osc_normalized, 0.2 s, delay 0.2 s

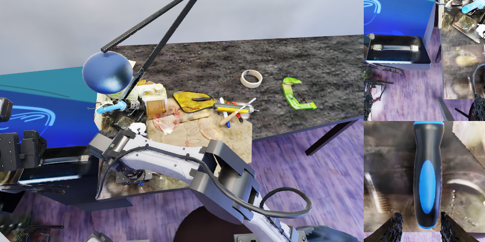R 217 163 34, 5 2 -100, 8 -100 -2, 37. L 209 364 313, 58 6 -82, 5 -100 -4, 94. Camera -1 32 709, 54 -3 -84, -5 -100 0

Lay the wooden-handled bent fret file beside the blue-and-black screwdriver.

[0.068, -0.134, 0.028, -0.027, -0.003, -0.081, 0.21, 0.000, 0.000, 0.000, 0.000, 0.000, 0.000, -1.00]
